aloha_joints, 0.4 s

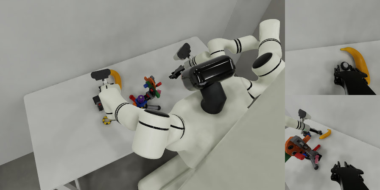R joints 43 68 -144 -116 39 52 51, 374 -152 151, 48 26 -84, 48 -88 0, 23. L joints -56 -110 145 18 102 10 173, 572 182 33, 66 -13 -74, -19 -98 0, 46. Camera -176 348 1035, 48 -27 -83, -49 -87 0
[-0.976, -1.922, 2.533, 0.316, 1.778, 0.182, 3.022, 0.76, 0.746, 1.186, -2.508, -2.021, 0.681, 0.908, 0.895, 0.37]

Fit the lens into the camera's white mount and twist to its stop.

[-0.975, -1.922, 2.542, 0.322, 1.803, 0.178, 2.991, 0.00, 0.746, 1.186, -2.508, -2.021, 0.681, 0.908, 0.895, 0.38]
